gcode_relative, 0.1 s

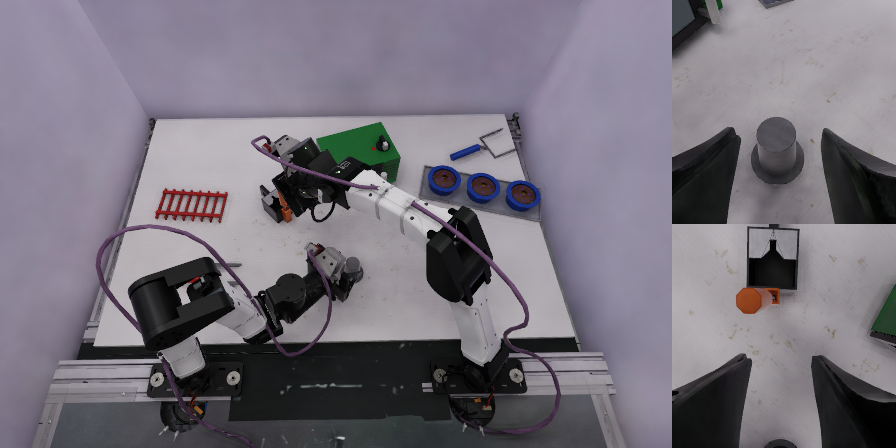R 378 84 143, 49 46 -74, 69 -72 1, 45. L 233 -26 92, 70 -71 -8, -71 -70 1, 62. Camera -168 3 941, 51 0 -86, -1 -100 0

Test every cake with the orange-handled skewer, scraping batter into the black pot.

T1 G91 G1 X2.0 Y2.4 Z-1.8 A-0.1 B0.0 C0.2 S43.9
T2 G91 G1 X0.0 Y0.0 Z0.0 A0.0 B0.0 C0.0 S61.6
